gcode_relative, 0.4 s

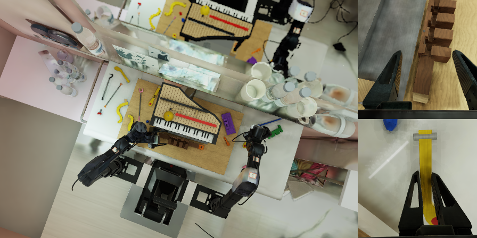R 444 -355 47, 25 -26 -93, -60 -80 6, 13. L 276 104 138, 27 -81 -52, -96 -27 -7, 59. Camera 329 46 1296, 6 2 -100, 36 -93 0

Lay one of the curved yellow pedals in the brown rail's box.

T1 G91 G1 X-44.3 Y22.4 Z31.6 A-7.1 B0.9 C2.1 S0.0
T2 G91 G1 X6.0 Y39.4 Z15.6 A1.0 B1.1 C10.6 S58.9
